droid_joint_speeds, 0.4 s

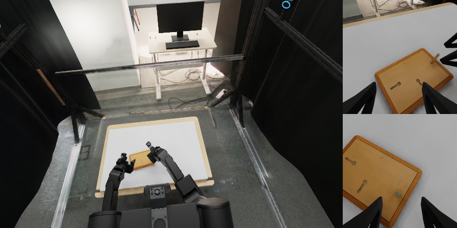R joints -24 -6 26 -78 -9 14 61, 500 62 77, 50 43 -75, 66 -75 0, 50. L joints 2 -17 -2 104 23 -16 -45, 452 201 122, 81 -34 -49, -39 -92 0, 58. Camera -113 -51 1202, 65 -4 -76, -11 -99 -3

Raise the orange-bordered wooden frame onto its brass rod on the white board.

[-0.09, 0.00, 0.18, 0.29, -0.05, -0.16, -0.25, 0.50, 0.00, 0.00, 0.00, 0.00, 0.00, 0.00, 0.00, 0.41]
